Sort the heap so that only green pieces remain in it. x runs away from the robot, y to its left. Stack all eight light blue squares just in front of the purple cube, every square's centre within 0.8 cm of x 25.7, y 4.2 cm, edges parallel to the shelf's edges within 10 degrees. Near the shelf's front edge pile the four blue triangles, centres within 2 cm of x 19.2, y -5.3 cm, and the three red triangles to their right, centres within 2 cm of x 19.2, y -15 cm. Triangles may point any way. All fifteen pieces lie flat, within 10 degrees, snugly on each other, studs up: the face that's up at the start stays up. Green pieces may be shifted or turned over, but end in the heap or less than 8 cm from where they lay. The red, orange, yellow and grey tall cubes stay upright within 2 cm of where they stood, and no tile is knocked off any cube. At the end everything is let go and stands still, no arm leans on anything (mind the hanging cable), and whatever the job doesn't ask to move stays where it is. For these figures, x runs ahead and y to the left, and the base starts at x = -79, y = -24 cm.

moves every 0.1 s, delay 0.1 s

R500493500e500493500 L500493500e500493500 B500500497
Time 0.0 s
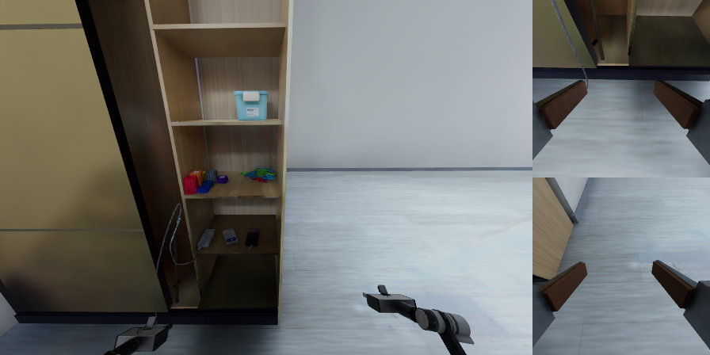C521 R621702398502567575600500498074e624665258 L384719377500569572600499501074e379668238 E500521

R500486500e500486500 L500486500e500486500
R500482500e500482500 L500482500e500482500
R500482500e500482500 L500482500e500482500
R500482500e500482500 L500482500e500482500
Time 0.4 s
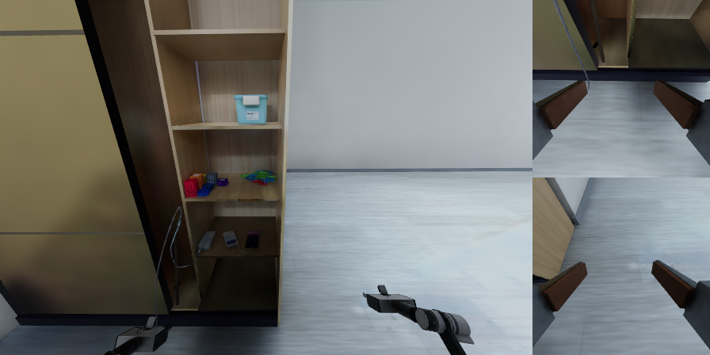C521 R625700400500567575600500500074e631663261 L389716374499569572600499503074e387667235 E500521

R500482500e500482500 L500482500e500482500
R500482500e500482500 L500482500e500482500
R500482500e500482500 L500482500e500483500
R500482500e500482500 L500482500e500483500
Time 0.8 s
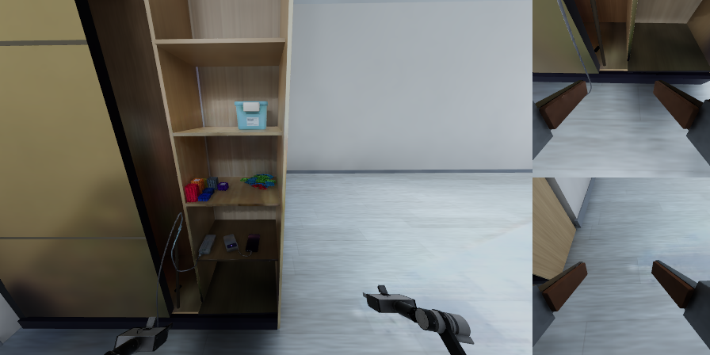C520 R622700397502567575600500497074e624663257 L385716377501569572600499500074e380667238 E500521

R500482500e500482500 L500482500e500482500
R500482500e500482500 L500482500e500482500
R500482500e500482500 L500482500e500482501
R500482500e500482500 L500482500e500482500
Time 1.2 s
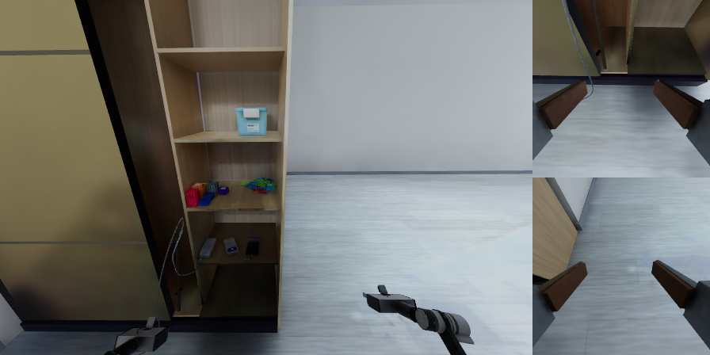C521 R623701395501567575600500498074e626664255 L387717373500569572600499501074e382667234 E500521

R500482500e500482500 L500482500e500482500
R500483500e500482500 L500482500e500482500
R500483500e500482500 L500482500e500482500
R500482500e500482500 L500482500e500482500
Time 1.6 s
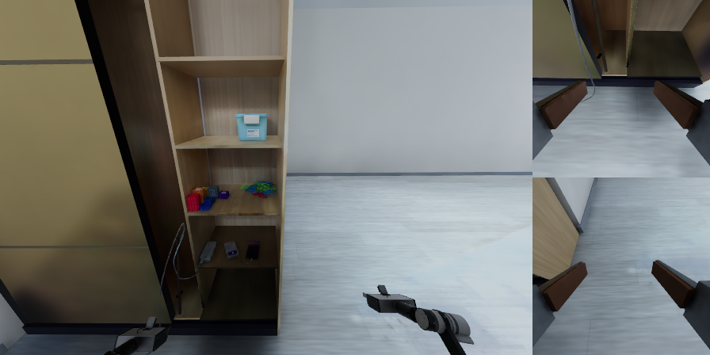C520 R622701400501567575600500499074e626664261 L385717377500569572600499502074e382667238 E500521

R500482500e500482500 L500482500e500483500
R500482500e500483500 L500482500e500483500
R500482500e500482500 L500482501e500482500
R501482500e500482500 L500482501e500482500
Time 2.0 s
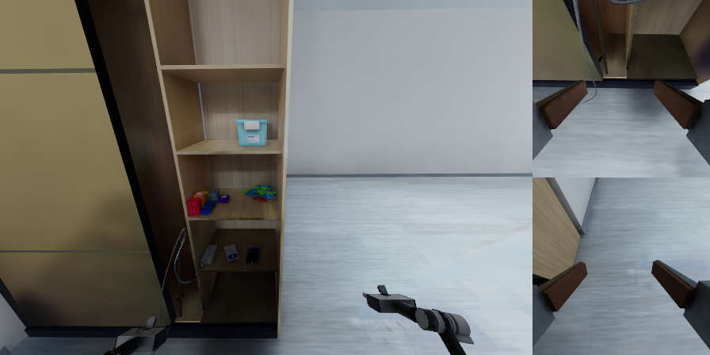C521 R622702398501567575600500498074e625665258 L386718376500569572600499501074e381668237 E500521

R500482500e500482500 L500482500e500482500
R500482500e500482500 L500482500e500482500
R500482500e500482500 L500482500e500482500
R500482500e500482500 L500482500e500482500
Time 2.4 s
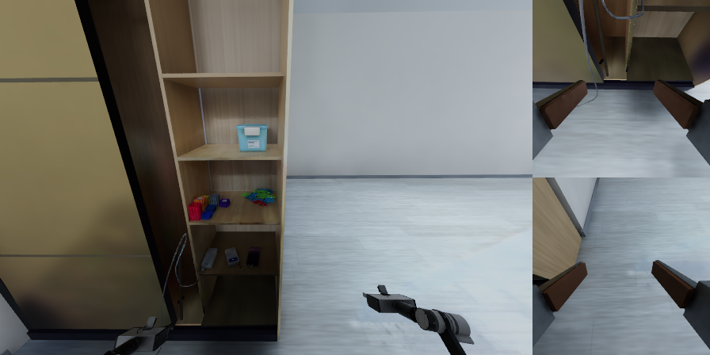C520 R621700398501567575600500498074e624663259 L384716377500569572600499501074e380666238 E500521

R500482500e500482500 L500482500e500482500
R500482500e500482500 L500482500e500482500
R500488500e500488500 L500488500e500488500
R500495500e500495500 L500495500e500495500
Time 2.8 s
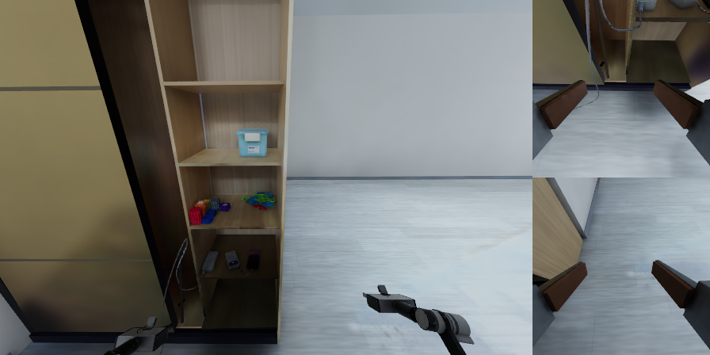C521 R621702398502567575600500497074e622665258 L384718379501569572600499500074e378668241 E500521

Re500498500 Le500498500
Re500498500 Le500498500
Re500498500 Le500498500
Re500498500 Le500498500
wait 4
L497493501
L494487501499499500500
L487472503497497500500
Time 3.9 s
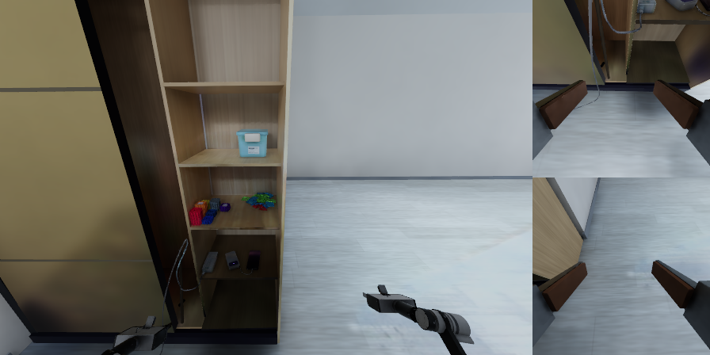C521 R621702398502567575600500497074e622665258 L383716379500570571600499500074e376668243 E500521

L481459504496496500500
L478452506496496500500
L477451506496496500500
L477449507497495500500
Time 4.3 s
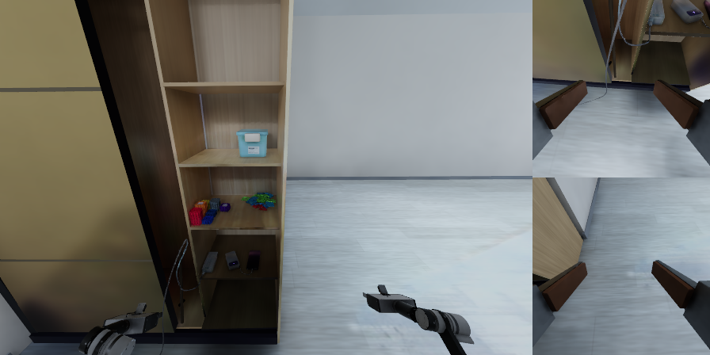C521 R621702398502567575600500497074e622665258 L375700380497575566600499506074e372667250 E500521

L477449507496495500500
L477449507496495499500
L476448506496495499500
L478449507497496500500
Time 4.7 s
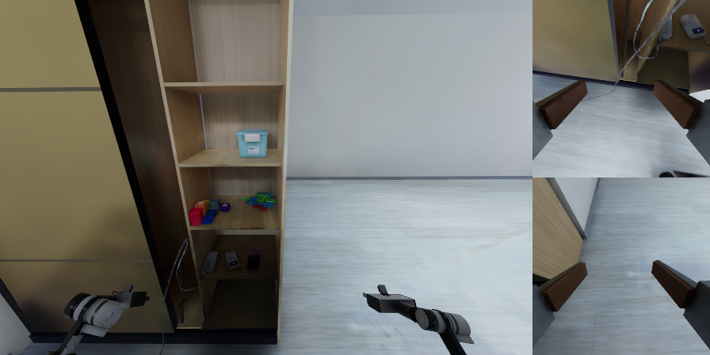C521 R621702398502567575600500497074e622665258 L364679382492580560599500514074e367663266 E500521

L478448507497496500500
L484448505498496499500e497481544
L489447505499497499500e501479543
L495447505
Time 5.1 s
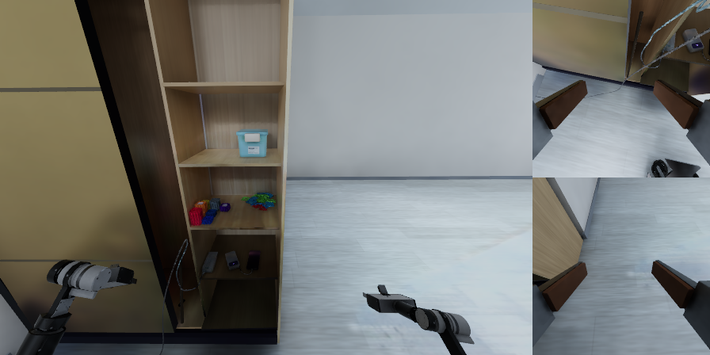C521 R621702398502567575600500497074e622665258 L356657383489583554598500519074e363656284 E500521

L498447503
L499448502
L499448503
L500453503e508473535
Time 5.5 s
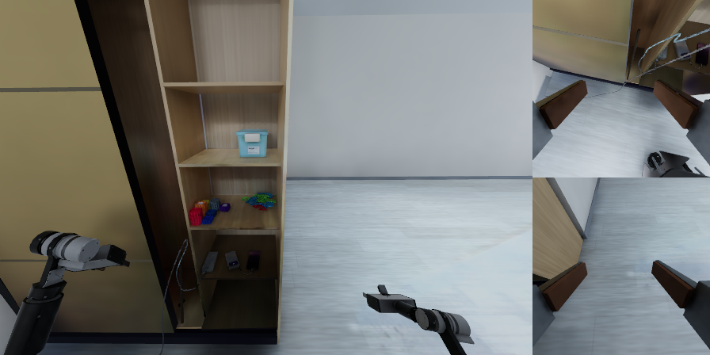C521 R621702398502567575600500497074e622665258 L355635384489584554598500520074e362645300 E500521

L500458502e510474532
L501471502
L500483501
L500492500
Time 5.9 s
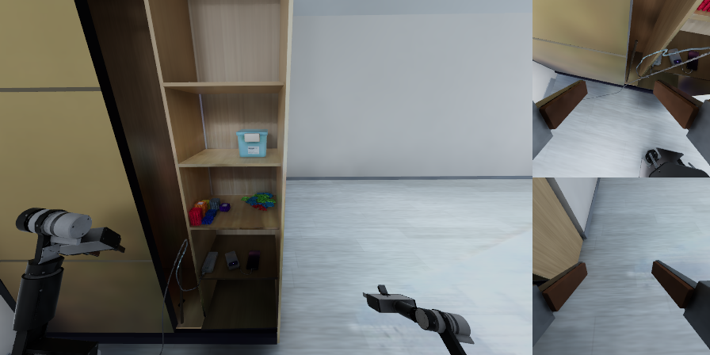C521 R621702398502567575600500497074e622665258 L355621384489583555598500520074e364636311 E500521

L500497501
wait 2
B501502494
B502503489
B503504484
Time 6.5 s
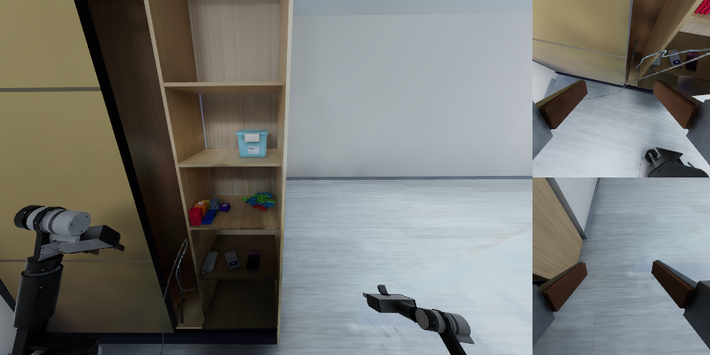C521 R621702398502567575600500497074e622665258 L355620385489583555598500520074e364635313 E500521

B504505480
B504506479
B505506478
B505506478
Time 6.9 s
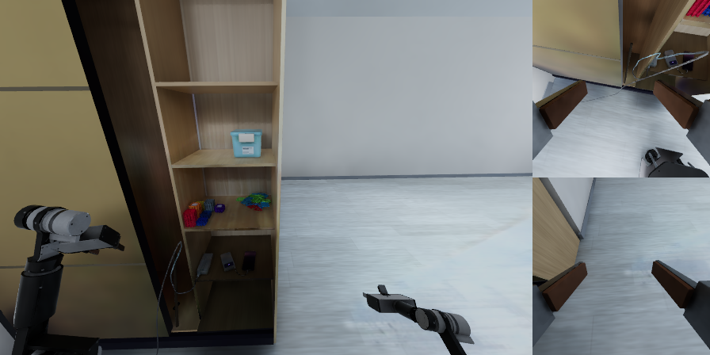C521 R624701400501567575600500498074e627665261 L359619383488583554598500521074e369635311 E500521

B505506478
B505506478
B505507478
B505507478
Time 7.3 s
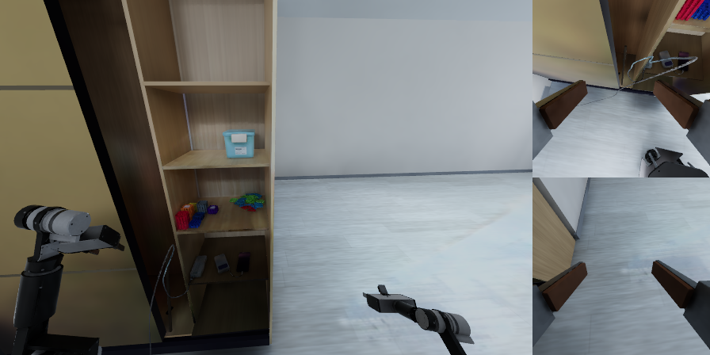C521 R624701400501567575600500498074e627665261 L359619383488583554598500521074e369635311 E500521

B505507478
B504506478
B504506478
B505506478
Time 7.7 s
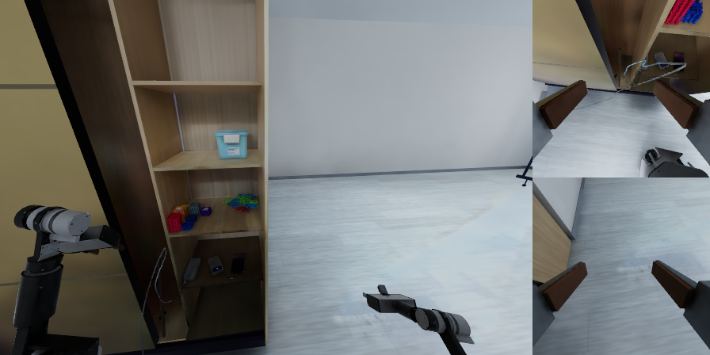C521 R624701400501567575600500498074e627665261 L359619383488583554598500521074e369635311 E500521

B505506477
B505506477
B505506478
B505507478
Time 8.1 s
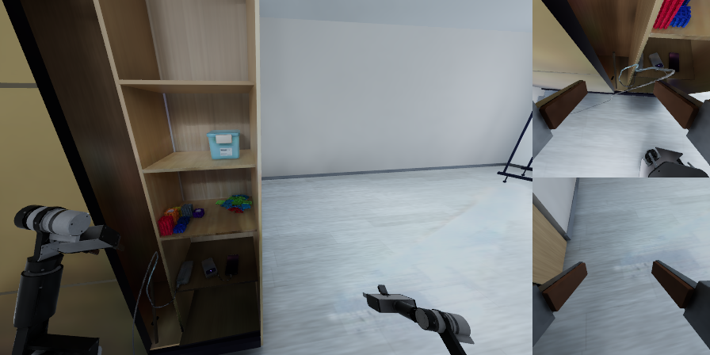C521 R623703398502567575600500498074e626667258 L358621382489583555598500521074e367637310 E500521

B505507478
B505507478
B504506478
B504506478
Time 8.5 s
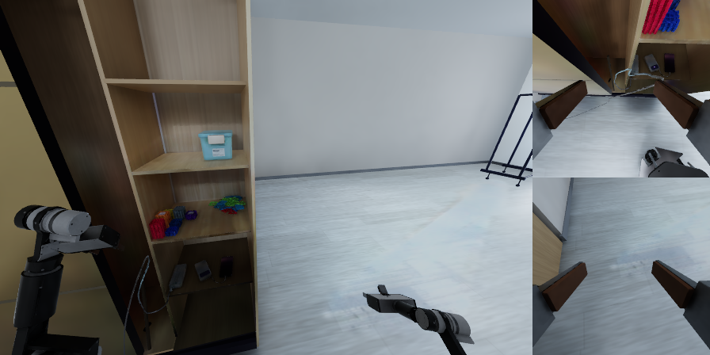C521 R623703398502567575600500498074e626667258 L358621382489583555598500521074e367637310 E500521

B504506477
B505507477
B505507477
B505507478
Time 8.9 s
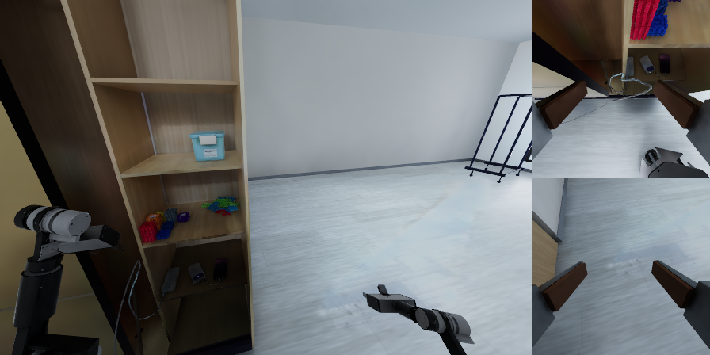C520 R623703394501567575600500498074e626667255 L358621377488583554598500521074e368637305 E500521

B505507478
B505506478
B505506478
B504506478
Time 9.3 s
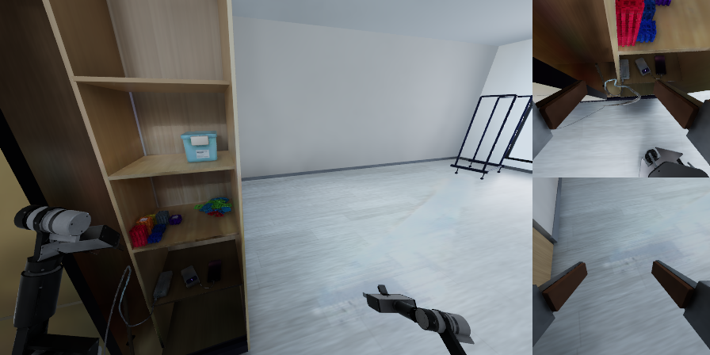C520 R623703394501567575600500498074e626667255 L358621377488583554598500521074e368637305 E500521

B504507478
B504507477
B505507478
B505507478
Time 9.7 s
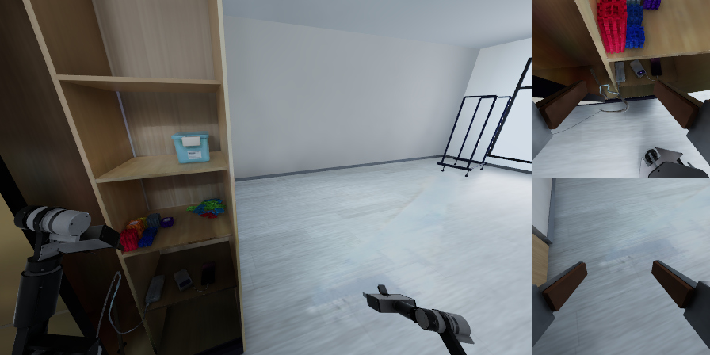C520 R623703394501567575600500498074e626667255 L358621377488583554598500521074e368637305 E500521

B505506478
B505506478
B504506477
B504507477
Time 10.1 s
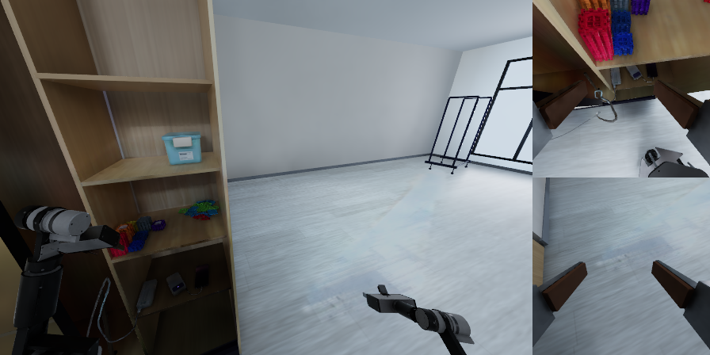C521 R621704396501567575600500498074e624667257 L356622379488583554598500521074e366637307 E500521

B504507477
B505507477
B505507478
B505507478
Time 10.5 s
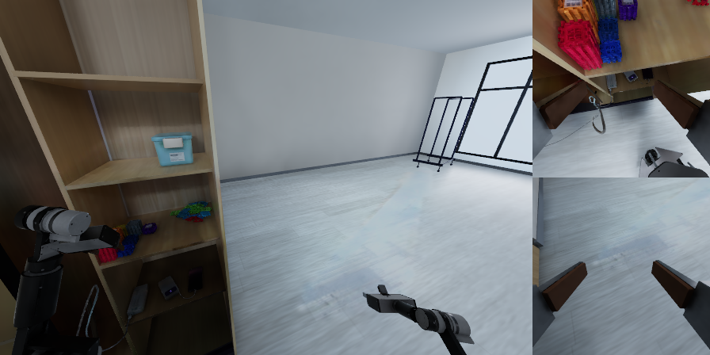C521 R621704396501567575600500498074e624667257 L356622379488583554598500521074e366637307 E500521

B504507478
B504506478
B504506478
B504506478
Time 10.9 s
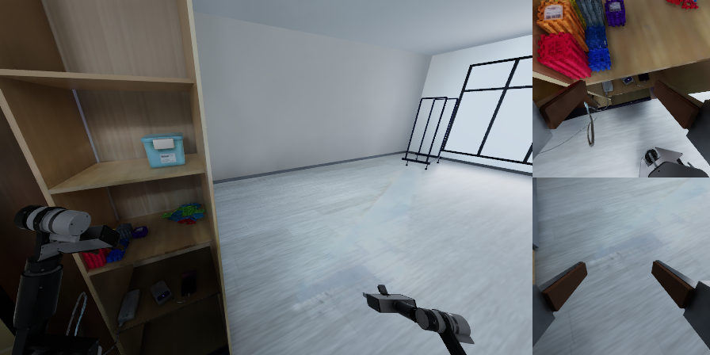C521 R623702397502567575600500497074e625666258 L358620382489583555598500520074e367636310 E500521

B504507478
B505507477
B505507477
B505507477
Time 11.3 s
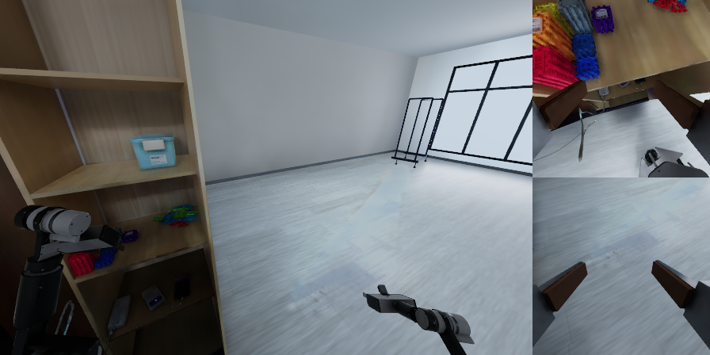C521 R623702397502567575600500497074e625666258 L358620382489583555598500520074e367636310 E500521

B504507478
B504507478
B504507478
B504507478
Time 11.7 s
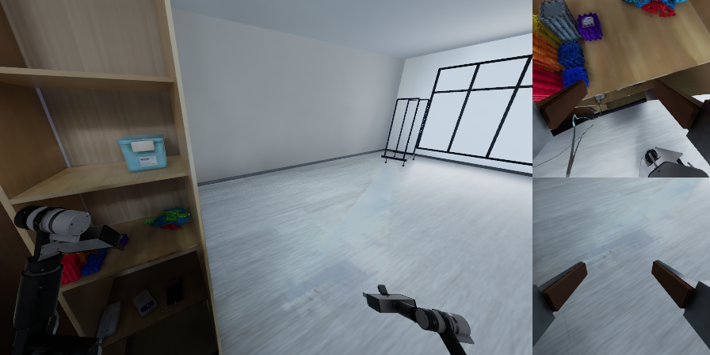C521 R624702397502567575600500497074e625666257 L358620383489583555598500520074e367636311 E500521

B504506478
B504506478
B504506478
B504507477
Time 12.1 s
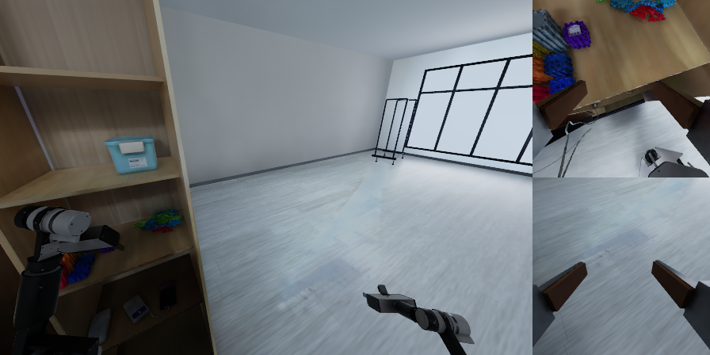C521 R623702397501567575600500498074e626666258 L358620381489583555598500521074e368636309 E500521

B504507477
B504507477
B504507478
B504507478
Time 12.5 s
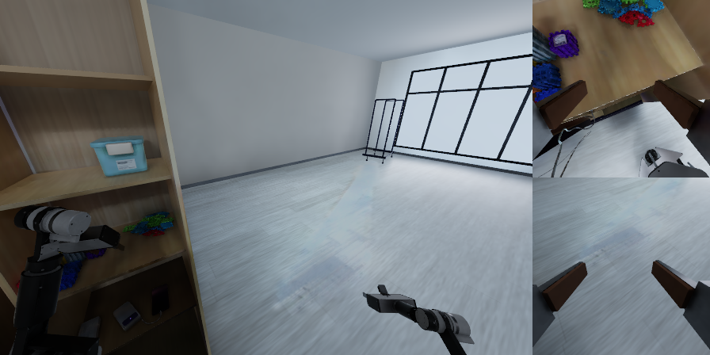C521 R623702397501567575600500498074e626666258 L358620381489583555598500521074e368636309 E500521

B504507478
B504507478
B504507478
B505507478
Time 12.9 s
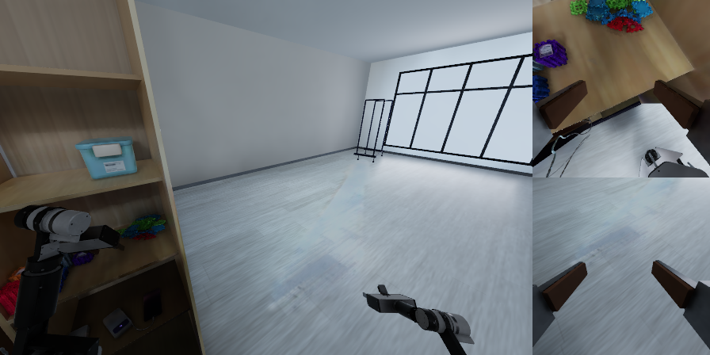C521 R623702397501567575600500498074e626666258 L358620381489583555598500521074e368636309 E500521

B505507477
B504507478
B504507478
B504507478
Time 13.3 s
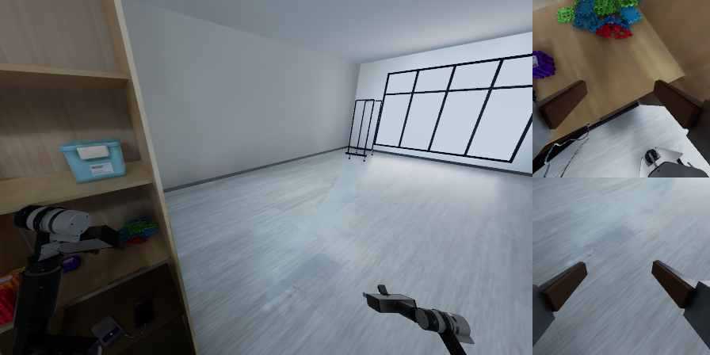C521 R622699396502567575600500497074e623662257 L356616382489583555598500520074e365632310 E500521

B503505483
B502504489
B501503494
hold
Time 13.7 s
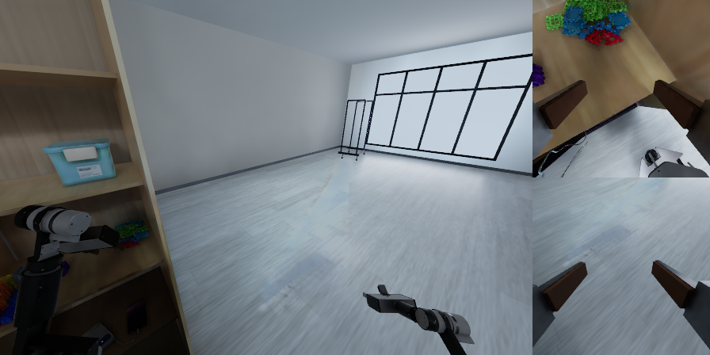C521 R621699397502567575600500498074e623662257 L356616382489583555598500520074e365632309 E500521

hold
hold
hold
hold
E701539
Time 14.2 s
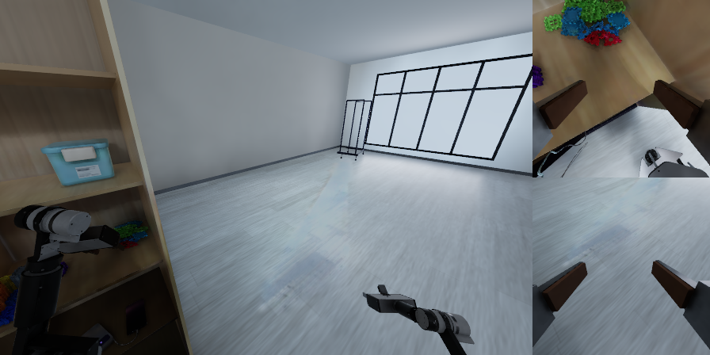C521 R621699397502567575600500498074e623662257 L355616381489583555598500521074e365632309 E504522

E701539
E655514
E585502
E522501
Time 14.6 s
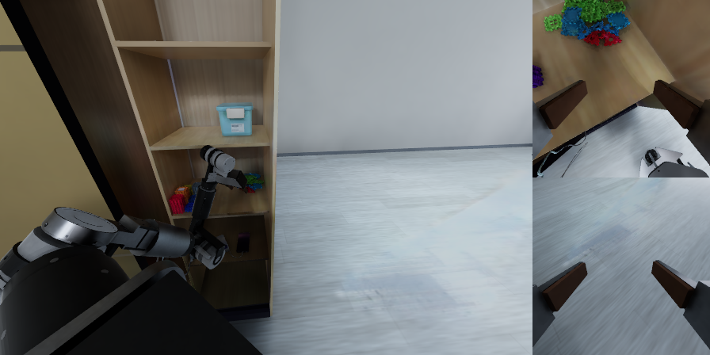C528 R689699298545567560580500440074e610663183 L464617439523583551592500460074e429633375 E536528

hold
hold
L500501506501499500500
L501502511
L502506524503497499500
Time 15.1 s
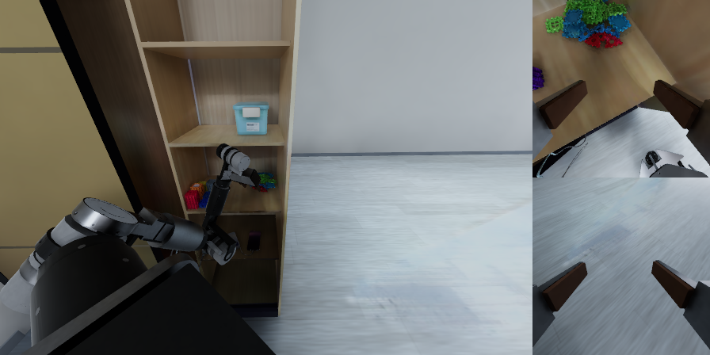C529 R695701280549567556575500434074e606664171 L482619441526583550588500453074e442634378 E540529

L503509537506495497500
L503512540505495497500e498506494
L503512542505495498500e501504495
L504511542506494498500
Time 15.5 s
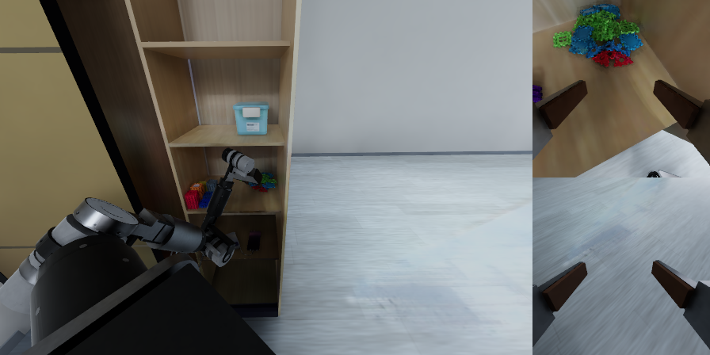C529 R695701280549567556575500434074e606664171 L484622457526577558591500459074e440636377 E540529

L503512543506494498500
L502511538505495499500
L502510533504496499500
L502506522503497499500
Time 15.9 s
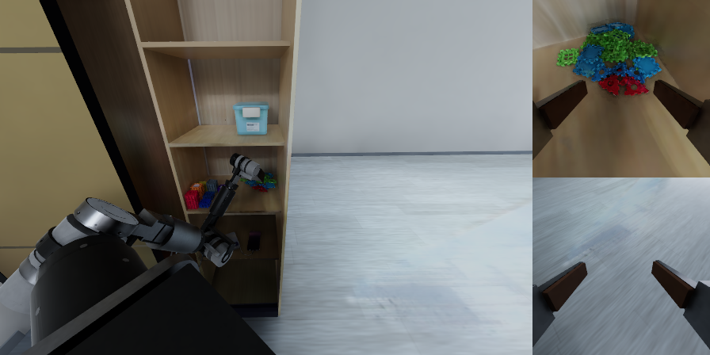C529 R695701280549567556575500434074e606664171 L486627475523571567594500467074e438637376 E540529

L500504513502498499500
L500501506
hold
hold
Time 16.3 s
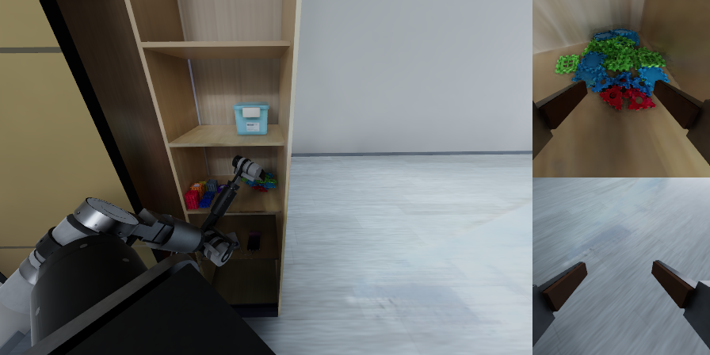C529 R695701280549567556575500434074e606664171 L486628480523568569595500469074e438636377 E540529

hold
L499501505500501500500
L497502510500503499500
L493504522501506497494
L490506533501509496494
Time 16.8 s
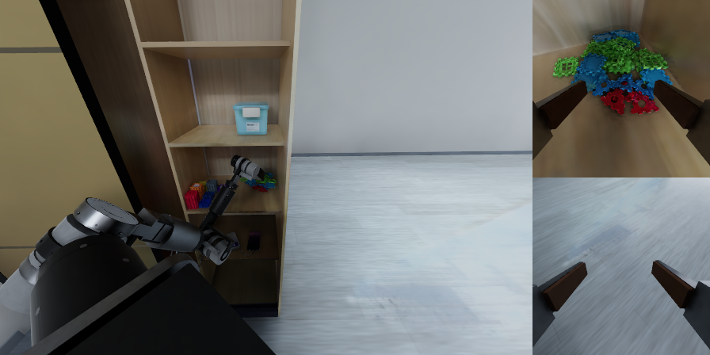C529 R695701279549567556575500434074e606664171 L486629484526568569594499465073e435635378 E540529

L488507537501510496493
L487508539501510495494
L488508535500509495494
L489506529500508497500
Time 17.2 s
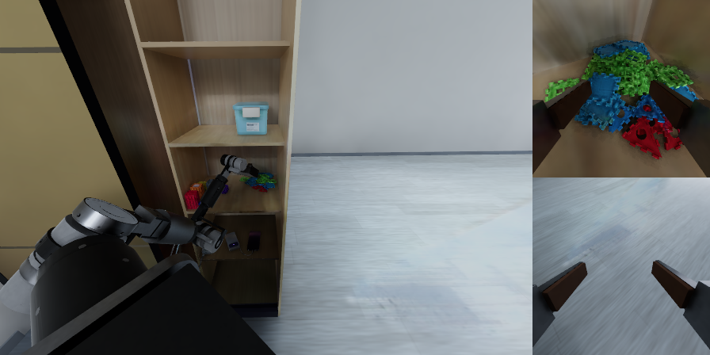C529 R695701280549567556575500434074e606664171 L481633500542564564587492451063e426631384 E540529

L493504519500505498500
L495504510500502499500
L499502504
hold
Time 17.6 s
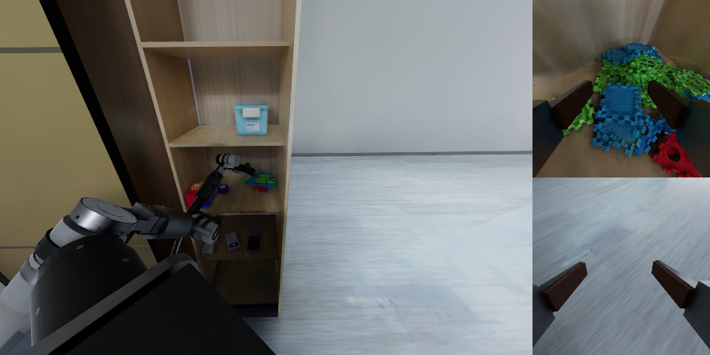C529 R695701280549567556575500434074e606664171 L479635507548563561583490445061e422626389 E540529

hold
hold
L501501499500504500500
L501503498500509500500
L500504498500507500495
